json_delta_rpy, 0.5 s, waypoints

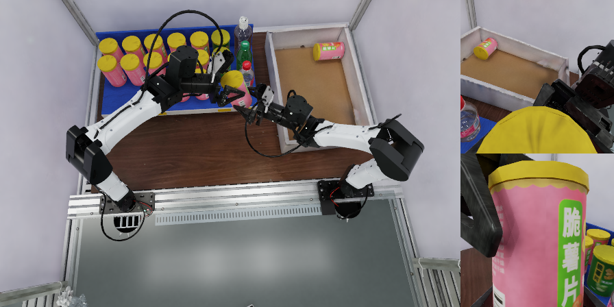R 268 -32 247, 50 86 -1, 86 -50 0, 68. L 283 -20 302, 11 -93 -35, -94 -21 26, 79. Camera -181 21 1031, 32 -1 -95, -6 -100 -1

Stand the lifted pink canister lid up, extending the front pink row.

{"right": {"position": {"x": 0.6, "y": 0.3, "z": 2.4}, "rotation": {"roll": 0.5, "pitch": -0.1, "yaw": 0.0}, "grip": 0.97}, "left": {"position": {"x": 1.4, "y": -2.0, "z": 4.5}, "rotation": {"roll": -0.9, "pitch": -1.3, "yaw": 0.6}, "grip": 0.65}}
